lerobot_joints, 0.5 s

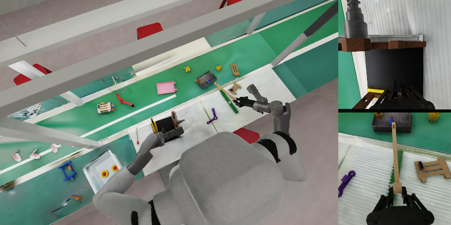R joints -40 28 41 -94 10 19 55, 261 -490 62, 67 23 -71, 28 -96 -5, 18. L joints -24 42 66 -122 24 58 -53, 276 45 57, 20 -31 -93, -97 10 -24, 6. Camera 129 95 1014, 26 -13 -96, -45 -89 0
{"right_j1.pos": -40.4, "right_j2.pos": 27.5, "right_j3.pos": 41.3, "right_j4.pos": -94.3, "right_j5.pos": 10.4, "right_j6.pos": 18.9, "right_j7.pos": 55.0, "right_grip.pos": 24, "left_j1.pos": -23.9, "left_j2.pos": 41.6, "left_j3.pos": 65.8, "left_j4.pos": -122.1, "left_j5.pos": 24.2, "left_j6.pos": 57.6, "left_j7.pos": -53.4, "left_grip.pos": 8}

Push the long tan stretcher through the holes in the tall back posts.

{"right_j1.pos": -27.9, "right_j2.pos": 46.6, "right_j3.pos": 19.1, "right_j4.pos": -84.7, "right_j5.pos": 11.2, "right_j6.pos": 5.7, "right_j7.pos": 66.7, "right_grip.pos": 0, "left_j1.pos": -19.6, "left_j2.pos": 37.1, "left_j3.pos": 64.6, "left_j4.pos": -116.1, "left_j5.pos": 28.7, "left_j6.pos": 56.3, "left_j7.pos": -51.8, "left_grip.pos": 7}
